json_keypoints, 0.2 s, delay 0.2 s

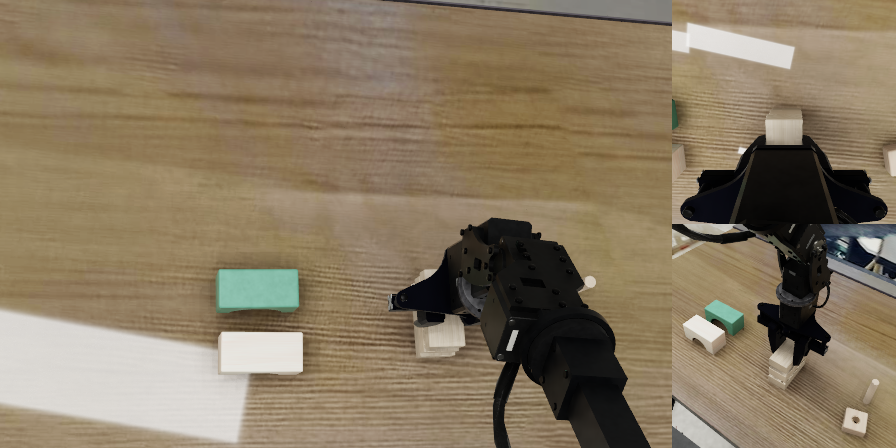R 249 -21 46, 2 0 -100, 1 -100 0, 27. Camera 150 199 725, 23 -20 -95, -4 -98 19
{"arm": {"points": [246.7, -21.7, 165.8, 248.5, 2.2, 45.9, 249.1, -44.7, 45.7]}}

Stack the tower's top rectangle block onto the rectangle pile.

{"arm": {"points": [246.3, -23.3, 162.0, 247.1, -4.5, 42.1, 247.3, -40.5, 41.9]}}
